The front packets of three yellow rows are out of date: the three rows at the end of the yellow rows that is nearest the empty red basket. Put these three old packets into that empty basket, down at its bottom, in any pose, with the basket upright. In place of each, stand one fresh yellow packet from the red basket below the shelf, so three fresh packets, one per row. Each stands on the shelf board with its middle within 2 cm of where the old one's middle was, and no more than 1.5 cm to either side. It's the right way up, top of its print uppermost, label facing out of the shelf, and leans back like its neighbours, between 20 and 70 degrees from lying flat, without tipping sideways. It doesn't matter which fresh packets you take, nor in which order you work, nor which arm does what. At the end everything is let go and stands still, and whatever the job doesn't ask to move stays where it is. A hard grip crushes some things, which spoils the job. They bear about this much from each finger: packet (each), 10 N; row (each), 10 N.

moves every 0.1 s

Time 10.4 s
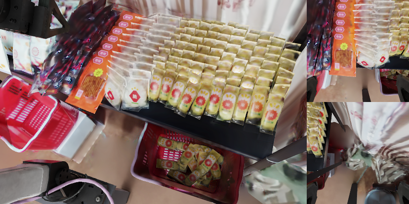C562 R603560276512589544596501471090 L437557331516585550594501467090

L508507499500501500460
L516514497500501500460
L530528494500503500466
L538534493501502499485
L547541493502501499492
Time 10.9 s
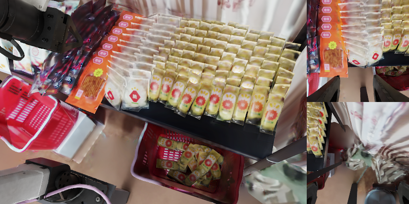C562 R603560276512589544596501471090 L448568327519587545591501459037

L552544497503500498500
L555547499504499498500
L555547502505498497500
L557548505505498497500
L558551507504498497500
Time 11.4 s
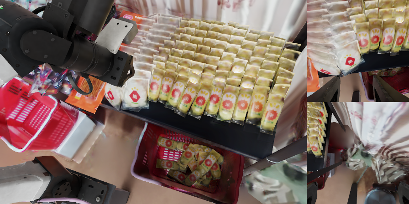C562 R603560276512589544596501471090 L471591322522588541587501450037

L558552509504498496500
L558552509505498496500
L552547511505498495500
L546542513505498495500
L533531515505497495500
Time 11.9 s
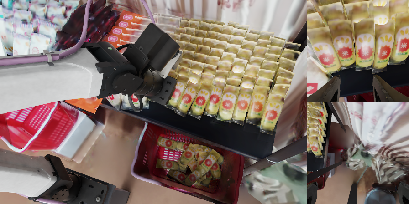C562 R603560276512589544596501471090 L490612322524589540584501447037

L524523515505498496500
L513512511504498497500
L506505507503498498500
L502503503
L499503501
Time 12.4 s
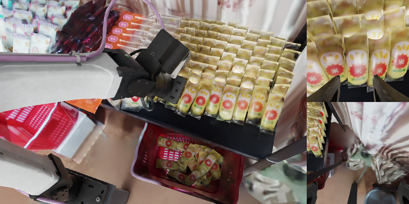C562 R603560276512589544596501471090 L497617326528586544585500447037

L497504500
L497505499
L497505499
L498504499
L498503499
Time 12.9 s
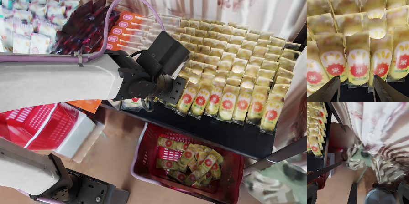C562 R603560276512589544596501471090 L496618326526586544585500448037

hold
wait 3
L502502502
L503504503500499500500
L504505504
L505503506
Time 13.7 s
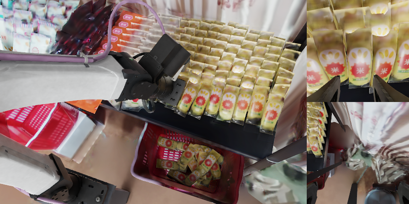C562 R603560276512589544596501471090 L496620326525587543586501449037

L506501507
L507500508501499498500
L507500509
L508500510
L508498510502499498500
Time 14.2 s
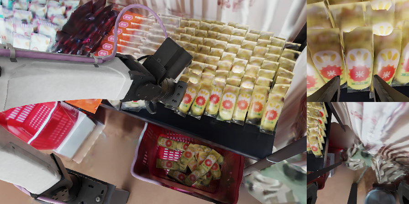C562 R603560276512589544596501471090 L497624326524587543586502449037

L509498511502499498500
L509497511502499497500
L509497512502499497500
L508498511502499497500
L508499512502499497500
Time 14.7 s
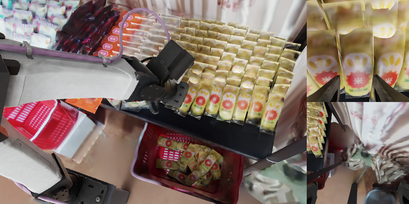C562 R603560276512589544596501471090 L498626327523587543586502449037

L508498512502499497500
L508498512502499497500
L508498513502499497500
L507497513502499497500
L507497513502499497500
